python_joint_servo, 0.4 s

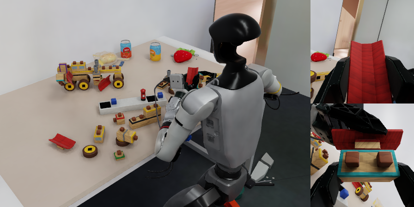R joints -8 -52 21 10 -13 -71 -8, 231 -93 145, 40 84 37, 36 -52 77, 63. L joints -21 28 -42 -24 -49 -6 -18, 231 -70 179, 35 -85 39, -93 -27 25, 44. Camera -525 738 754, 65 -54 -54, -64 -77 -1
right.servo_j([-0.139, -0.912, 0.367, 0.167, -0.221, -1.239, -0.141])
right.gripper.move(0.063)
left.servo_j([-0.363, 0.485, -0.727, -0.420, -0.855, -0.112, -0.307])
left.gripper.move(0.044)

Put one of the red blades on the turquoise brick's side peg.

right.servo_j([-0.139, -0.912, 0.366, 0.167, -0.221, -1.239, -0.135])
right.gripper.move(0.052)
left.servo_j([-0.357, 0.474, -0.728, -0.416, -0.844, -0.129, -0.308])
left.gripper.move(0.030)
